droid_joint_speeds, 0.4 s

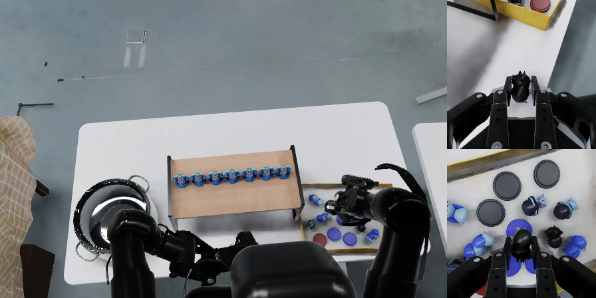R joints 102 -17 -69 87 4 6 -19, 364 -315 66, 16 -20 -97, -29 -95 15, 28. L joints -69 7 25 -104 91 -5 35, 248 -47 61, 28 -58 -77, -89 -45 1, 29. Camera 10 48 1278, 44 3 -90, 1 -100 -2

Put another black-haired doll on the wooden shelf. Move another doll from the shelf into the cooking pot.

[0.01, -0.01, -0.01, 0.03, -0.09, 0.03, 0.07, 0.87, -0.03, 0.05, -0.02, -0.05, -0.10, -0.06, 0.00, 0.87]
